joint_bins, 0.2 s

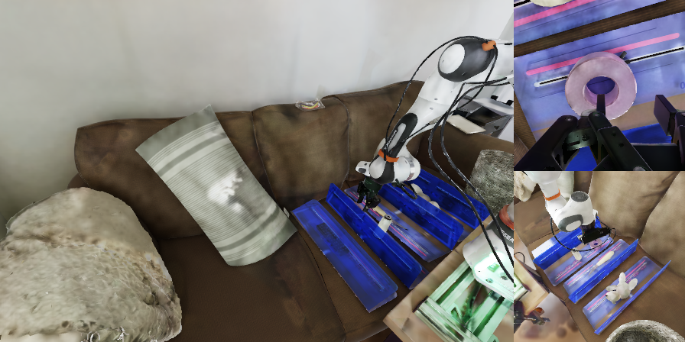R joints -26 60 5 -121 -9 182 -83, 444 -138 103, 1 7 -100, -93 37 2, 51. Camera 2 738 883, 68 -44 -59, -51 -86 5

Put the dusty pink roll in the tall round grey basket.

129 140 127 139 128 129 128 147
